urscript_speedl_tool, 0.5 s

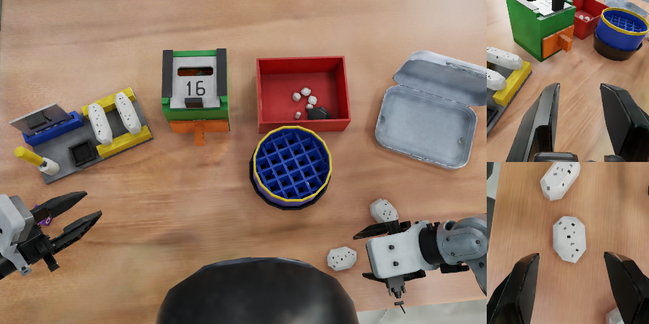R 184 641 21, -58 81 -8, -17 -2 99, 49. L -211 556 81, 74 34 58, 65 -14 -75, 32. Camera 689, 0 97 25, 100 0 0

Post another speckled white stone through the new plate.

speedl(in_tool([0.001, 0.001, 0.001, 0.01, -0.01, -0.02]), a=5) # right
rq_move(98) # right
speedl(in_tool([-0.003, 0.025, -0.037, -0.06, 0.00, 0.08]), a=5) # left
rq_move(158) # left
